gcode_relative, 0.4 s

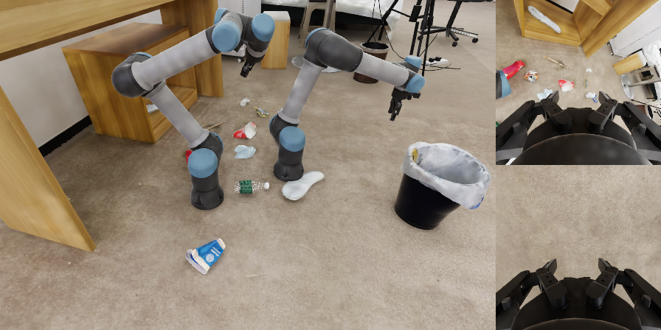R 0 -832 182, 1 3 -100, -75 67 2, 85. L 186 -85 491, 70 -16 -69, 38 -74 56, 85. Camera -853 399 885, 71 -32 -63, -41 -91 0

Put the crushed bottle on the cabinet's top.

T2 G91 G1 X-40.1 Y-37.6 Z-30.7 A3.6 B1.5 C-1.0 S84.7
